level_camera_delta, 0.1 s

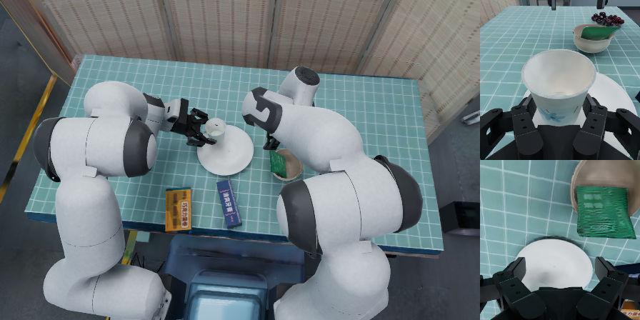R 93 1019 541, -25 97 -1, 9 1 -100, 85. L -85 1081 582, 86 51 -4, -5 0 -100, 58. Camera 1160, 1 91 40, 100 -1 0

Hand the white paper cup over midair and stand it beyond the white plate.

R577502439503483493501 L419493474500503499460
